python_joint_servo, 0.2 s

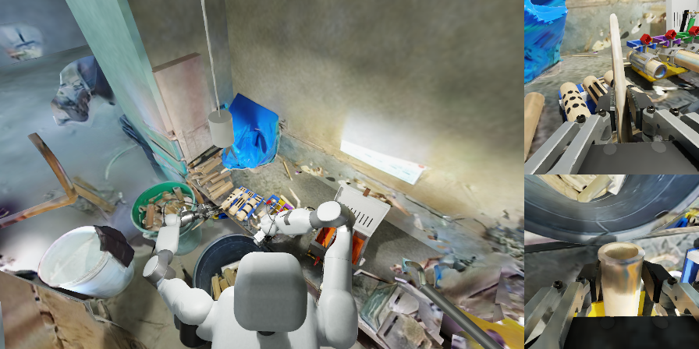R joints 42 80 -106 92 27 -21 -32, 492 21 89, 27 11 -95, 62 73 27, 44. L joints 17 -48 15 -34 -50 -17 72, 647 294 160, 50 -83 -24, -85 -52 0, 15. Camera -110 18 1335, 67 2 -74, 4 -100 1
right.servo_j([0.726, 1.393, -1.842, 1.604, 0.470, -0.372, -0.566])
right.gripper.move(0.044)
left.servo_j([0.297, -0.840, 0.255, -0.598, -0.879, -0.301, 1.254])
left.gripper.move(0.015)

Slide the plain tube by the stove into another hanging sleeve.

right.servo_j([0.726, 1.387, -1.846, 1.592, 0.464, -0.351, -0.571])
right.gripper.move(0.000)
left.gripper.move(0.000)
